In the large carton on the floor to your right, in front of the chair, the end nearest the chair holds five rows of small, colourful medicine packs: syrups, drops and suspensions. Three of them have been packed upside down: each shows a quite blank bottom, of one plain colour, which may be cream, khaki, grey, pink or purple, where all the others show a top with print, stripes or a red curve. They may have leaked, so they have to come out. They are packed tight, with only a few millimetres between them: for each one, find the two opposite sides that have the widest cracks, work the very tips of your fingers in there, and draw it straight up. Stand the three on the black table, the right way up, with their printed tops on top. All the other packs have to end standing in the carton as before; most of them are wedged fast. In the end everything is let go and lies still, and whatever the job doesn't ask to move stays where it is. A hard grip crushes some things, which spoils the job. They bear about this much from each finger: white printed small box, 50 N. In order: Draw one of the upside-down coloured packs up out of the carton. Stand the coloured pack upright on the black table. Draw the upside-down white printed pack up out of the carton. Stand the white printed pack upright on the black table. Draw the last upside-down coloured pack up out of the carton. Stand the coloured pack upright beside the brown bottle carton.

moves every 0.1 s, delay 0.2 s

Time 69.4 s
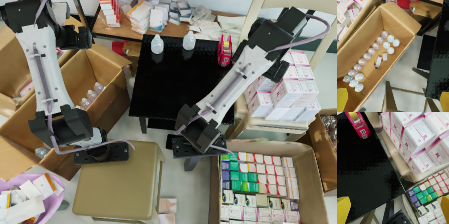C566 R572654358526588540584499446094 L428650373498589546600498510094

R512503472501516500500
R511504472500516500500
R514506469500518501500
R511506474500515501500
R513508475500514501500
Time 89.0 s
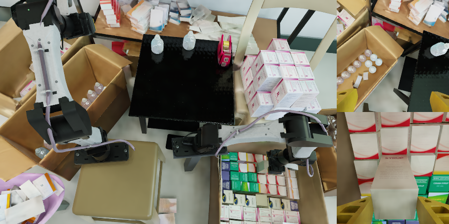C566 R627782310500600499491499400042 L432651389509578562597478514074

R507455499500500497500 L520507518503500485500
R505453499 L520507516502500485500
R504451499501500497500 L520507515502500485500
R504461499 L517506511501500488500
R504460498501500497500 L516506509500501489500
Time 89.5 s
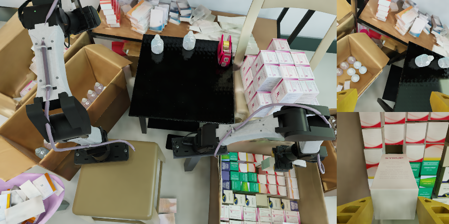C566 R626765310499600499491499400042 L436652397517570569592464513074

R499459498502501498500 L516505509500501489500
R498454497503501498500 L516506510501502489500
R501451496504501496500 L517507510501502489500
R500451496505501496500 L517507509500502489500
R497452495506501496500 L518506509500502489500
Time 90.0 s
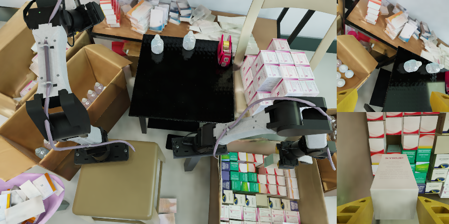C566 R623749310498600500491499400042 L440652401524565572588454512074

R499466496505500496500 L514506506499502491500
R498466497506500495500 L514506505499502491500
R492464498506499496500 L514505506500502491500
R489456498507500495500 L516506507500502490500
R496463498506499494500 L515506505499502491500
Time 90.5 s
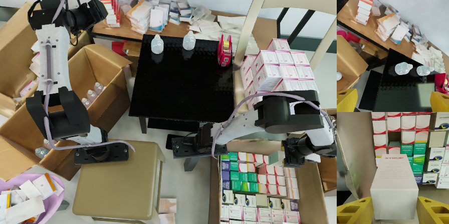C566 R621735309499600502489502401042 L443652404529561574584447511074

R495464499507499493500 L515507505499503491500
R488464499508499495500 L515506506499503491500
R483458499509500495500 L516506506499503490500
R491465500507499494500 L515507504499503491500
R490467502507499493500 L515506504499503491500
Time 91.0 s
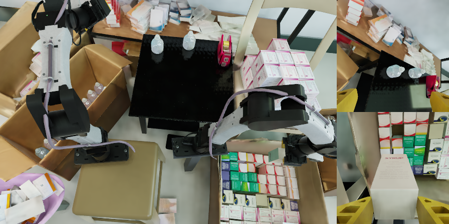C566 R615720308502600508488508401042 L446652407534556575580440508074

R484468504508499494500 L516506504499503491500
R479462503509499494500 L517505505499503490500
R487468503507499493500 L515507503498503492500
R487470505507499492500 L515507503498503491500
R481470508508499493500 L516507503499504491500
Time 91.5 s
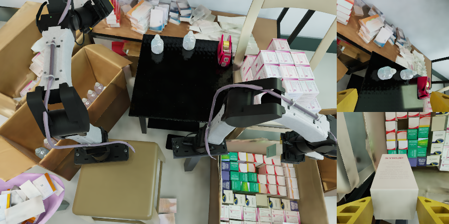C566 R607707308506599513487514402042 L449652409539551576575434506074

R475466509509499493500 L517506503499504490500
R484472508508498493500 L515507502498504492500
R485473512509498492500 L515507502498504491500
R480474516510498493500 L516506502498504491500
R476469519511498492500 L518507502498505490500
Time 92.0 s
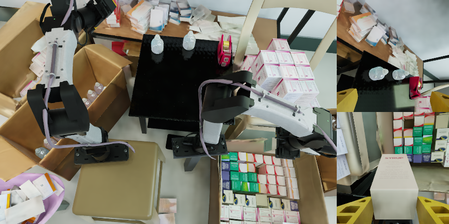C566 R598696310512598518488520403042 L452653411544546577569428503074

R484475516509498492500 L515507501498504492500
R487477521510497492500 L515507500497504492500
R485478528512497493500 L516507500497505491500
R481475534514496493500 L517506501498505491500
R488479529513497493500 L515507500498505492500
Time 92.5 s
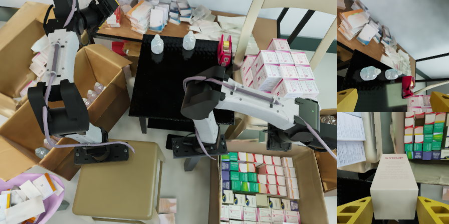C566 R589687315518595526490528404042 L455653412549542576564423501074

R489481533515496495500 L516507499497505492500
R488482537516496496500 L516507500497505491500
R484479544518495496500 L518507500498505491500
R488481536516497496500 L515508499497505492500
R487481536517496498500 L515508498496505492500
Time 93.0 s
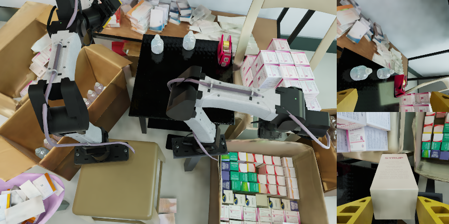C566 R582680326522590537498539408042 L458653413555537575558418498074

R484482538518495500500 L516507498497505492500
R480480543520494500500 L517507498497506491500
R484482535517496500500 L515507497497505492500
R483481535518495501500 L515507497496506492500
R481481537519494502500 L517507496497506492500
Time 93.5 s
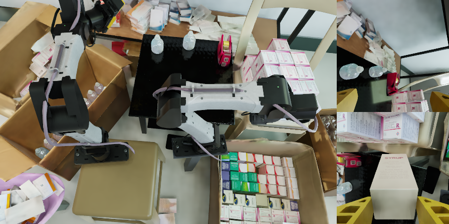C566 R576674339522583552506552415042 L461653414560532574551414496074

R478479540521492502500 L518507496497507491500
R476477542522491504500 L519509495496507490500
R475477543523490506500 L519508495495508490500
R478480537521492507500 L518509495495507491500
R479482538521491509500 L519508494495508490500
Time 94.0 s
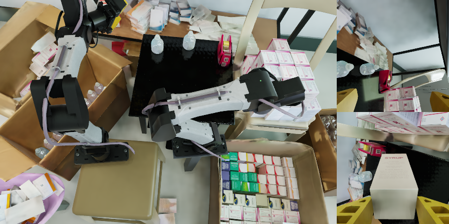C566 R568669352517572568516566426042 L465653414565526571544410493074

R480483542522489510500 L520508492495508490500
R483486534518491510500 L518509492495508491500
R481488534517490513500 L518509491495508491500
R482488538518488513500 L519509491495509491500
R483490530515489512500 L517509492494508492500
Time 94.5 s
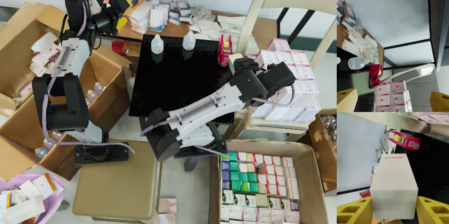C566 R562665366505555583522581445042 L470654412572520567535407491074

R477492528513487515500 L517510490493509492500
R475493532515484514500 L518509489494509491500
R466492534515480515500 L521509487494511490500
R459496529512478519500 L522511485493512490500
R454496522510477519500 L521512484492512490500
